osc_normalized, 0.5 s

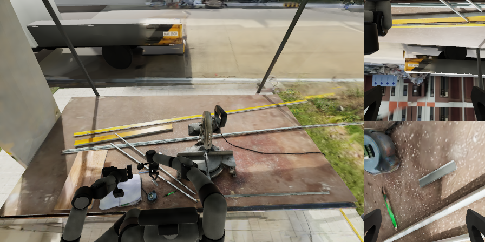R 382 139 90, -42 -2 -91, 90 12 -42, 81. L 283 260 418, 80 1 -60, -3 100 -3, 89. Camera -119 -39 1187, 68 -3 -73, -6 -100 -1

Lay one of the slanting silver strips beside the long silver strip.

[0.135, 0.071, -0.009, 0.211, -0.113, -0.511, -0.83, 0.000, 0.000, 0.000, 0.000, 0.000, 0.000, -0.98]
